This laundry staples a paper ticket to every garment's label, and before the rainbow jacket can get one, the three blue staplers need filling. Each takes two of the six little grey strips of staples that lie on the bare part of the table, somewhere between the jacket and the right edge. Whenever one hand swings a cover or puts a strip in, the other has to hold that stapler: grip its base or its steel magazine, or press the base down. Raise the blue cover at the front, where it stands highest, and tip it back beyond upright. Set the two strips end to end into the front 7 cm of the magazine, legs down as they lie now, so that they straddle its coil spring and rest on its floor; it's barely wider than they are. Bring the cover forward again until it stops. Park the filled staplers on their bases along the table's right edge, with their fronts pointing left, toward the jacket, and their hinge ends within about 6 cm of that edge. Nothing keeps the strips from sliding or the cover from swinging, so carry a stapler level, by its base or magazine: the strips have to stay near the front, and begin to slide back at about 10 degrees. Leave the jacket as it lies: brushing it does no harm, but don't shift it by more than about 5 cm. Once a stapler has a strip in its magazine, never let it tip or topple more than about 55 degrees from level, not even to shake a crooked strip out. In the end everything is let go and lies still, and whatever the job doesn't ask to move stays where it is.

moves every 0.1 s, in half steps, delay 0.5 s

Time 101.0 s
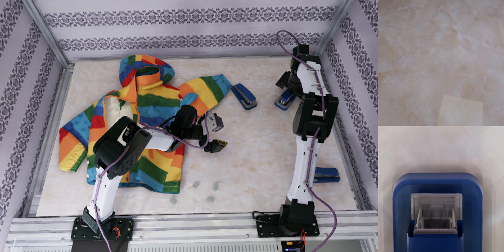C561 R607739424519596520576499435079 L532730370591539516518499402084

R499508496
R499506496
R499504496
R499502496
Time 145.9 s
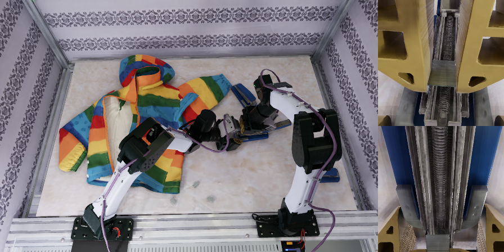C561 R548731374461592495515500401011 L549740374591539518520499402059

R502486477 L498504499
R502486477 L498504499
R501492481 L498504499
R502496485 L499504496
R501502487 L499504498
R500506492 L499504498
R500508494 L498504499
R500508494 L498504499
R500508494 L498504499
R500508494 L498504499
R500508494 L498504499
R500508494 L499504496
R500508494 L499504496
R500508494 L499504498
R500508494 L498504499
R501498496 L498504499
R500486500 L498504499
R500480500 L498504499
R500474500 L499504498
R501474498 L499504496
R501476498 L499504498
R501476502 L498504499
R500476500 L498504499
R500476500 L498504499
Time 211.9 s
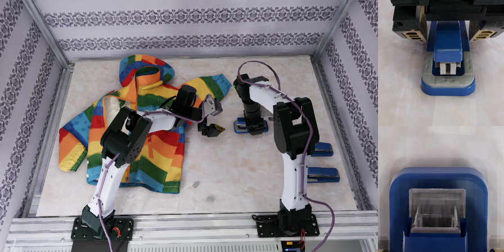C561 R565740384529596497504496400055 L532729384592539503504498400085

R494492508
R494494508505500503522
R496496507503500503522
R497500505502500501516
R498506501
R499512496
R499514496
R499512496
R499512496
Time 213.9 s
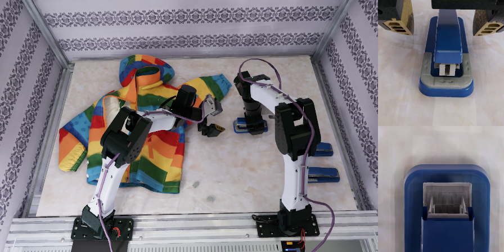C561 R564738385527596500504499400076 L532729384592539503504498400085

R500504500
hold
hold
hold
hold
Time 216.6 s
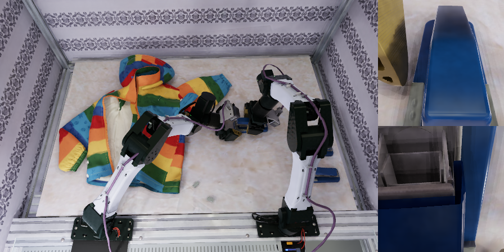C561 R554738383468594492503493400066 L550740385592539504504499400085

R485462506510502507486 L497508497499500502479
R487462506510502506500 L497508497499500502487
R488466503508502506500 L497508497497500503487
R490476503505500505500 L497508497499500502487
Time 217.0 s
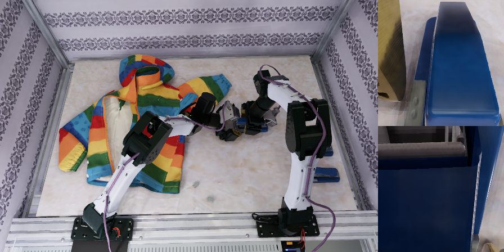C561 R552738383468594492505494400055 L550740385592538504505499400066

R494492500 L497508497
R498502499 L497508497
R499504498 L497508497
R499506498 L497508497
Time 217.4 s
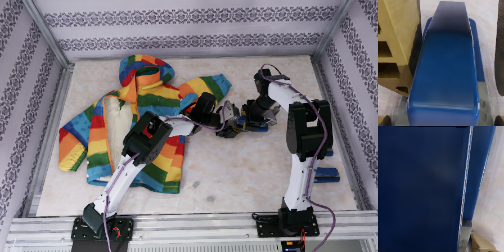C561 R551734384466594496504497400041 L550740385592538504505499400059

R499504498 L497508497
R500504500 L497508497
L497508497
L497508497
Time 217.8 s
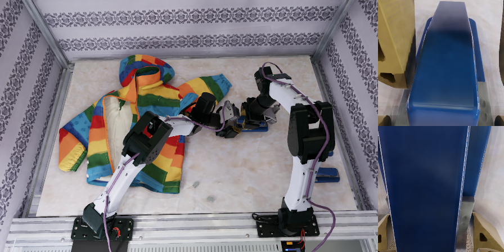C561 R550732384464593497504498400041 L550740385592538504505499400059

L497508497
L497508497
L496508499
L497508497
L497508497
L497508497
L498508499
L498506499
R502504506499504498500 L497506497
R501506512499508498500 L498508499
R501506510499508498500 L497508497
R501506510499506498500 L498506499
R501506510 L497506497
R502506508 L497506497
R502506508501502498480 L498508499
R502506508501502498480 L496508499
R502506506499500498489 L498508499
R502506499498500499495 L497506497
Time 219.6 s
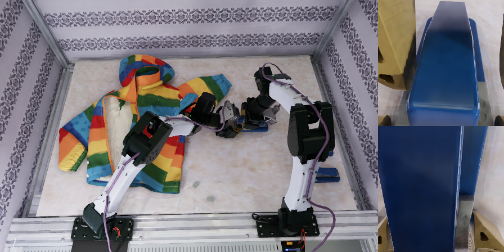C561 R550732384464593497501498400041 L550740385592538504505499400059

R502504499 L497506497
R502506499 L498506499
R502506499499500498506 L497506497
R502504499 L497506497
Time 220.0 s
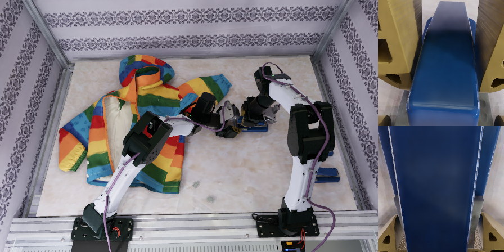C561 R550732385464593499501499400026 L550740385592538504505499400059

R516478499 L498506499
R531452499 L498506499
R554432499 L497506497
R572416496 L497506497
R594418494 L497508497
R613428495505498496500 L496506495
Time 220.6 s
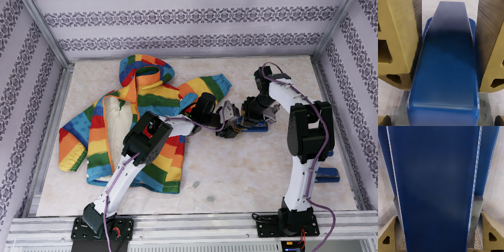C561 R550733385464593498500499400025 L550740385592538504505499400059

R602444494506500492500 L498506494
R613462495507502488500 L498506494
R624474498506502484500 L498506492
R618480498505504480500 L498506494
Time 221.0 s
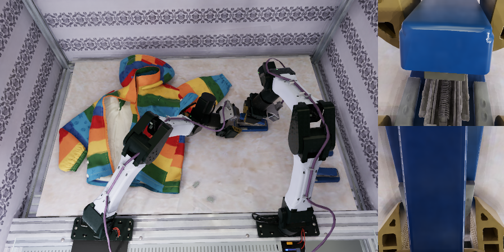C561 R553726386460592495501496400025 L550740386592538505506499400059

R626500497504504478500 L498506492
R627520499504504478500 L496506495
R612522499502504479500 L496506495
R610538500502504479500 L496506495
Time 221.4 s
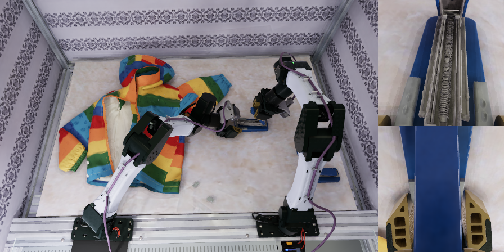C561 R562720385455589495504496400025 L550740385592538505506499400059

R604550500499504475500 L496506495
R600558501499504475500 L496506495
R594560500499504475500 L496506495
R580564498497504476500 L496506495
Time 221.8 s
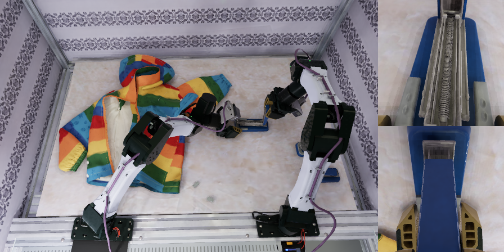C561 R572719385454589497503499400025 L551740385592538505506499400059

R564562498496502478500 L496506495
R545558498498500484500 L496506495
R535552498499500488500 L496506495
R529548498500500492500 L496506495
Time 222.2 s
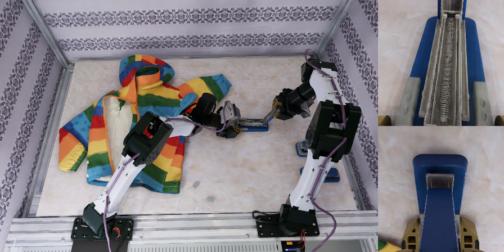C561 R580721385455589498502499400025 L551740385592538505506499400059

R521546500500500494500 L496506495
R516544499 L496506495
R515540500 L496506495
R508532500 L496506495
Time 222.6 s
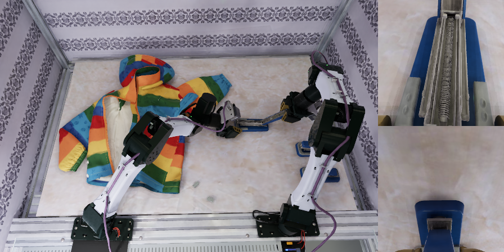C561 R588726385461592498501498400025 L551740385592538505506499400059

R504526501 L496506495
R500520500 L496506495
R498516501 L496506495
R498514501 L496506495
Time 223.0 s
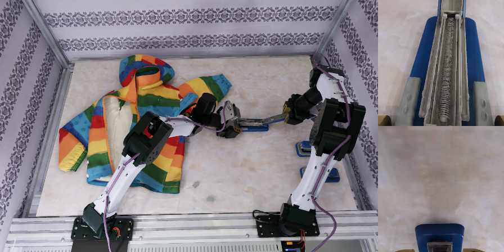C561 R591730385464593497500497400025 L551740385592538505506499400059

R498514501 L496506495
R496510501 L496506495
R496508499 L496506495
R494506500 L496506495
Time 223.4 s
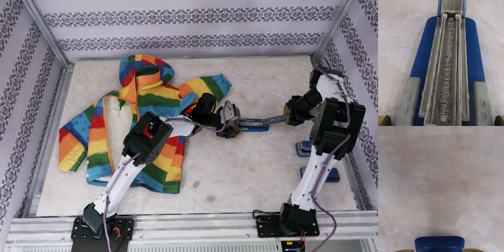C561 R592731385465594497500497400025 L551740385592538505506499400059

R494504500 L496506495
R494502500 L496506495
R492502500 L496506495
R492502500 L496506495
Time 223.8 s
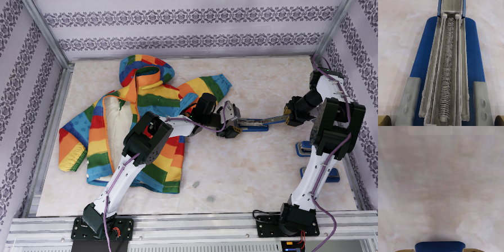C561 R592733385466594498500497400025 L551740385592538505506499400059

R492500500 L498506494
R492498500 L498506494
R491498498 L498506494
R491498498 L498506494
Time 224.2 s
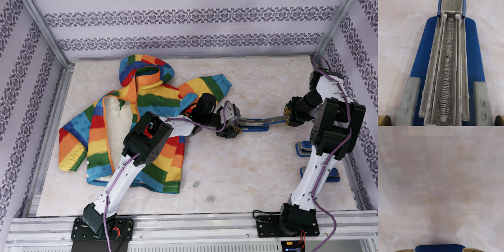C561 R592733385466594498500498400025 L550740385592538505506499400059

R496498499501498504537 L498506494
R500496500501498504537 L498506494
R504474499500500485522 L498506492
R509452495499500467500 L498506492
R509420493505494459500 L498506492
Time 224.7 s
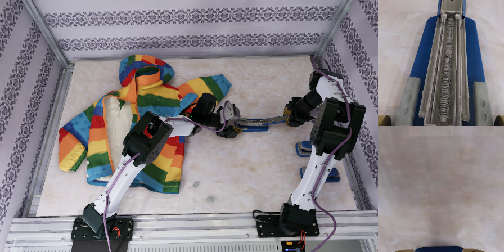C561 R592734385466594498500498400025 L550740385592538505506499400059

R511384495512490455500 L498506494
R514358490520478461500 L498506492
R512348484522470469500 L498506492
R504368472518458476500 L498506494
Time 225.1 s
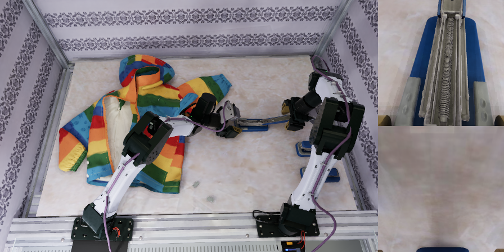C561 R591735386467594497502498400061 L550740385592538505506499400059

R495394462513452480500 L496506495
R487416454507446481471 L496506495
R482424453508444483471 L498506494
R482430451508444483484 L498506492
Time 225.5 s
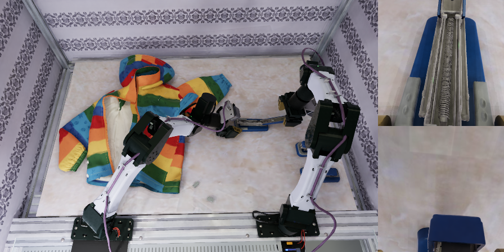C561 R588724387480598502513504401061 L550740385592538505506499400059

R483436449510444485500 L498506494
R482448443508444485500 L498506494
R480458437506442486500 L498506492
R476466438504442484500 L498506494
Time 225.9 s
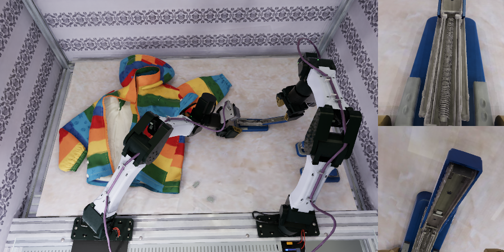C561 R583716384484599501537507407034 L550740385592538505506499400059

R476468438506442484500 L498506494
R476470438506444486500 L498506494
R477472440509444487500 L498506492
R477474442511444487500 L498506494
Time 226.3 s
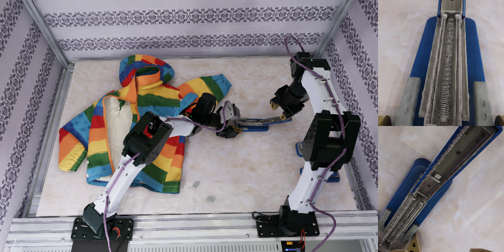C561 R577713380485599501562510422033 L550740385592538505506499400059

R474478445513444488500 L498506494
R473480448516444489500 L498506492
R471480450516444489500 L498506494
R471482450518444491500 L498506492
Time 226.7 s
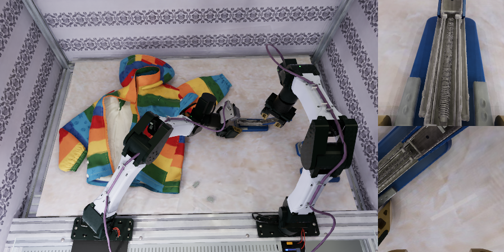C561 R569715371487599495582508443033 L550740385592538505506499400059

R469484449518444491500 L498506494
R468486447517446493500 L498506494
R466486447517446493500 L498506494
R464490448517446495500 L498506492
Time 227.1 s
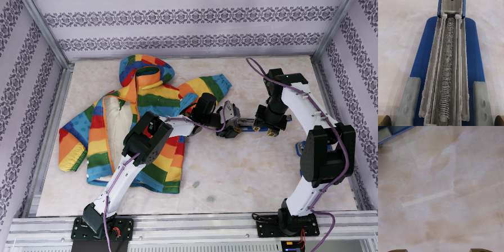C561 R561717361490599492595507469033 L550740385592538505506499400059

R464490446517448495500 L498506494
R464490446518448497500 L498506494
R462490448518448497500 L498506494
R463492450518448499500 L498506494
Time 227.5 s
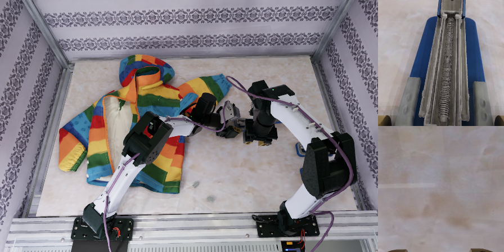C561 R552719351493599490600507498033 L550740385592538505506499400059

R461492451518450499500 L498506494
R463494452516450499500 L498506494
R462492455517450501500 L498506494
R463494458517450501500 L498506494
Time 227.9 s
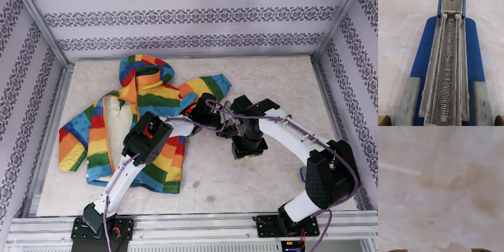C561 R543722339496599490596507528033 L550740385592538505506499400059

R464494460520450503500 L498506494
R463496465520450503500 L498506494
R462498467518450503500 L498506492
R463500471518450503500 L498506494
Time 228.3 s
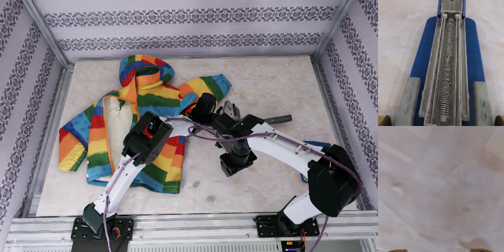C561 R534725328499599489584507555033 L550740385592538505506499400059

R464504475517452501500 L498506492
R480504489515466500500 L498506494
R482506495515470500500 L498506492
R483502499516472499500 L498506494
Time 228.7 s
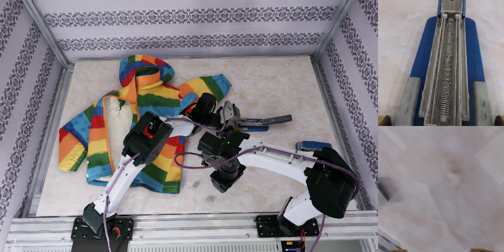C561 R526728318500600492564506576033 L550740385592538505506499400059

R482504495516470499500 L498506494
R488500501515478500500 L498506494
R495502512513488501500 L498506492
R501504518513494501500 L498506494
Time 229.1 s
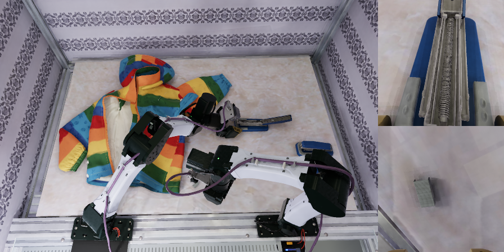C561 R520730312500600494546505588033 L550740385592538505506499400059

R503510518510496499500 L498506494
R503510518510498499500 L498506494
R501508516511498501500 L498506494
R501508516511498501500 L498506494
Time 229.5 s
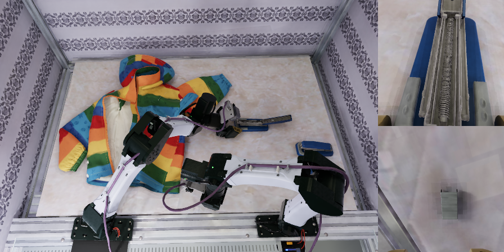C561 R517732309500600496535503594033 L550740385592538505506499400059

R501504516511498501500 L498506494
R501498518511498501500 L498506494
R501492518511498501500 L498506494
R503490518510498499500 L498506494
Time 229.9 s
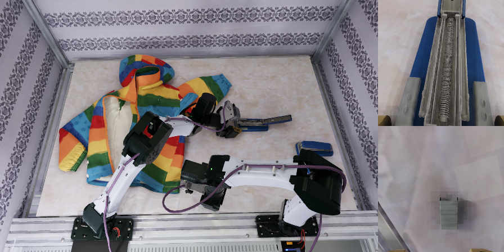C561 R518735309501600496534503594033 L550740385592538505506499400059

R505490517510500499500 L498506494
R505490517510500499500 L498506494
R504490513508500500500 L498506494
R503490510506500500500 L498506494
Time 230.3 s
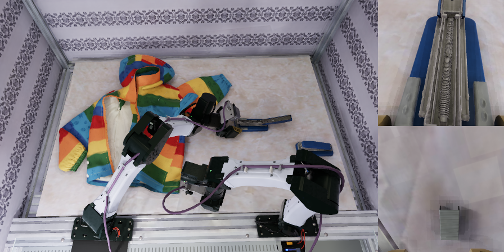C561 R517737309500600496533503594033 L550740385592538505506499400059

R502490508 L498506494
R499490504 L498506494
R499490502 L498506494
R498490501 L498506494
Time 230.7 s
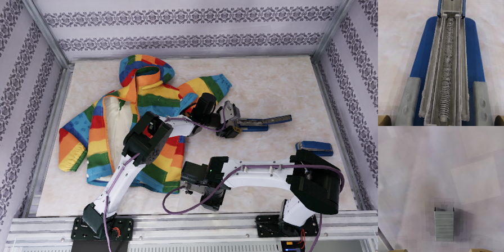C561 R518737310501600499532501595033 L550740385592538505506499400059

R498490501 L498506494
R498492501 L498506494
R500494500 L498506494
L498506494
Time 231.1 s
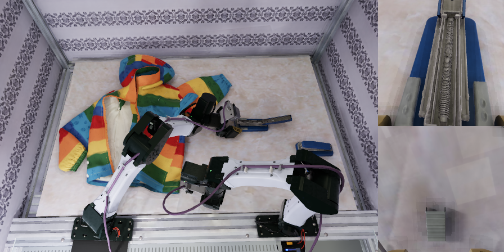C561 R518737311502600501532499595033 L550740385592538505506499400059

L498506494
R498496501 L498506494
R496496501 L498506494
R496498499 L498506494
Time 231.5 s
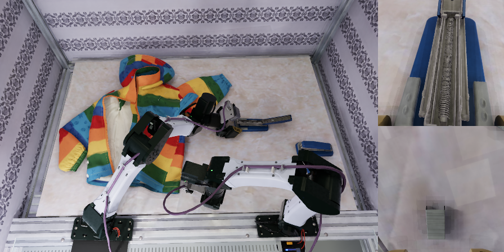C561 R518736311501600501532499595033 L550740385592538505506499400059

L498506494
L498506494
L498506494
R498506501 L498506492
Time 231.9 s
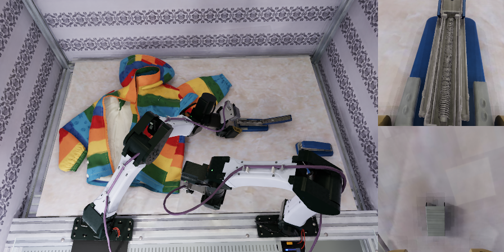C561 R518736310501600501532499595033 L550740385592538505506499400059

R496514499 L498506494
R496520499 L498506494
R494526500 L498506492
R496526499 L498506492
R498532499 L498506494
R501536498 L498506494
R503538497 L498506494
R507544496 L498506494
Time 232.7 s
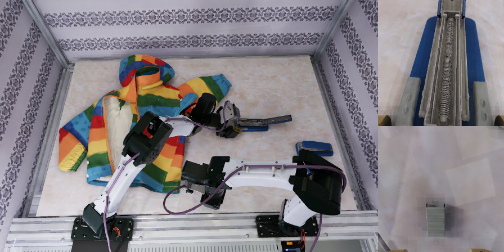C561 R518736311501600501532499595033 L550740385592538505506499400059

R509548495498500494500 L498506494
R511546495498500494500 L498506494
R509542495498500494500 L498506494
R507536496498500494500 L498506494
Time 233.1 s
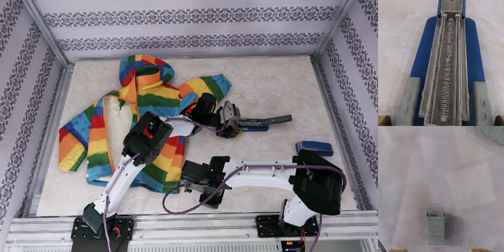C561 R516736311498600502532499595033 L550740385592538505506499400059

R507534496498500494500 L498506494
R511534495498500492500 L498506494
R511532495498500492500 L498506494
R511528495498500492500 L498506494
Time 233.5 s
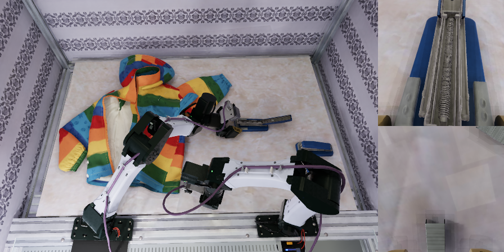C561 R516738311498600502532499595033 L550740385592538505506499400059

R505516496 L498506494
R499506498 L498506494
L498506494
L498506494
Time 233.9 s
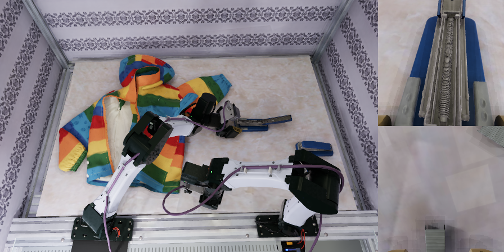C561 R517740311499600502532499595033 L550740385592538505506499400059

R501504498500500500467 L498506494
R501504498500500500467 L498506494
R503504495498500499487 L498506494
R502504493496500499491 L498506494
R502504493496500499491 L498506494
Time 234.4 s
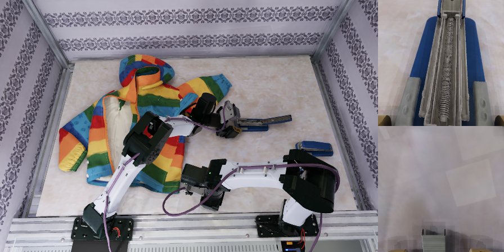C561 R517741311501600501532499595033 L550740385592538505506499400059

R502504493496500499491 L498506494
R502504493 L498506494
R502504493 L498506494
R505480495496502499490 L498506494
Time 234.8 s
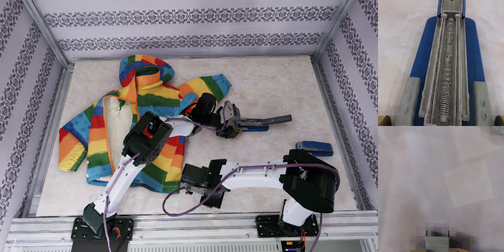C561 R517741311501600503532497595011 L550740385592538505506499400059

R505456496496504499490 L498506494
R513448511495520497490 L498506494
R521440523495536495490 L498506494
R523438531495548497490 L498506494
R528438534495556497490 L498506494
R529442529495558497490 L498506494
R527444528495558497490 L498506494
R527448528493558498490 L498506494
R527448528494558500490 L498506494
